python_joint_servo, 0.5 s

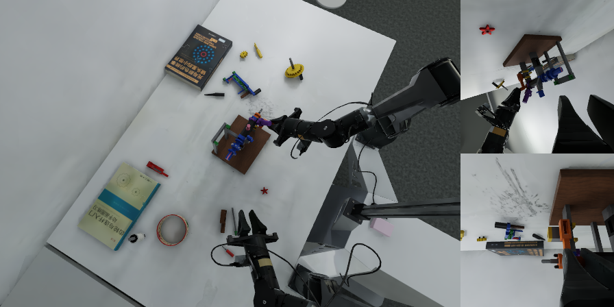R joints 49 96 -55 -62 41 -81, 346 -96 122, 71 -5 -70, 7 100 -1, 12. L joints 24 71 -28 -78 58 -39, 281 214 179, 60 -65 -47, 80 48 36, 26. Camera 321 237 876, 13 -22 -97, -87 -49 0
right.servo_j([0.859, 1.677, -0.960, -1.082, 0.722, -1.409])
right.gripper.move(0.012)
left.servo_j([0.417, 1.240, -0.493, -1.368, 1.014, -0.680])
left.gripper.move(0.026)

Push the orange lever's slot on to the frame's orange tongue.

right.servo_j([0.827, 1.695, -0.986, -1.078, 0.702, -1.439])
right.gripper.move(0.000)
